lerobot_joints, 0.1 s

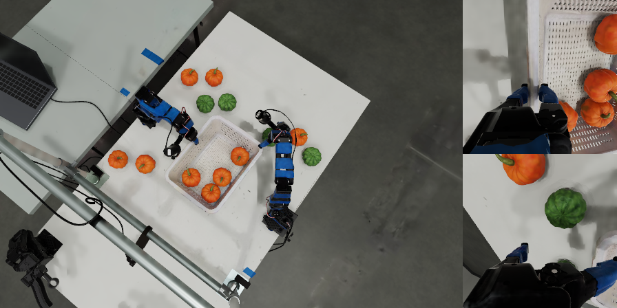R joints 54 16 -28 67 140, 238 -120 142, 45 36 -82, -89 15 -42, 91. L joints -5 -6 13 71 2, 13 93 98, 1 -22 -98, 5 -97 22, 14. Camera -167 -240 1282, 19 16 -97, 64 -77 0
{"right_j1.pos": 54.3, "right_j2.pos": 16.2, "right_j3.pos": -27.9, "right_j4.pos": 67.0, "right_j5.pos": 140.5, "right_grip.pos": 82, "left_j1.pos": -4.6, "left_j2.pos": -5.9, "left_j3.pos": 12.8, "left_j4.pos": 71.2, "left_j5.pos": 2.3, "left_grip.pos": 13}

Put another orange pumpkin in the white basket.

{"right_j1.pos": 65.9, "right_j2.pos": 18.7, "right_j3.pos": -27.4, "right_j4.pos": 63.2, "right_j5.pos": 135.9, "right_grip.pos": 87, "left_j1.pos": -4.6, "left_j2.pos": -5.9, "left_j3.pos": 12.8, "left_j4.pos": 71.2, "left_j5.pos": 2.3, "left_grip.pos": 0}
